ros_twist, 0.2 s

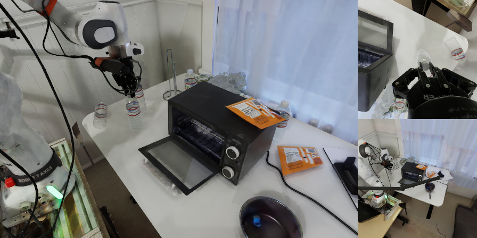R 382 158 198, -2 1 -100, -43 90 2, 28. Camera 153 -582 632, 42 66 -62, 82 -57 -6

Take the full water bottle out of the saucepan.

twist: {linear: {x: 0.001, y: 0.000, z: -0.001}, angular: {x: 0.02, y: 0.01, z: 0.01}}
gripper: {position: 0.052}
